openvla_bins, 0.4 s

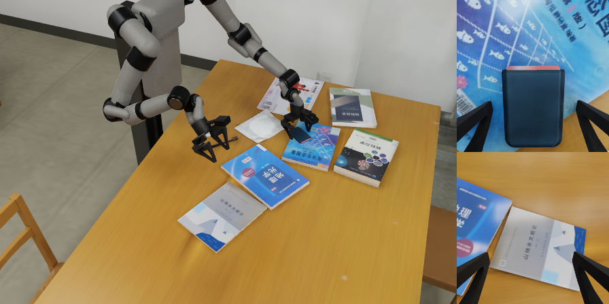R -28 3 1617, 56 81 15, -47 46 -75, 89. L 299 -79 1991, 16 87 46, -84 37 -40, 89. Base. Camera 1325, 0 -73 -68

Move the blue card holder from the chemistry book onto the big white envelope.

128 128 128 128 128 128 252 130 128 127 126 127 127 140 128 128 128
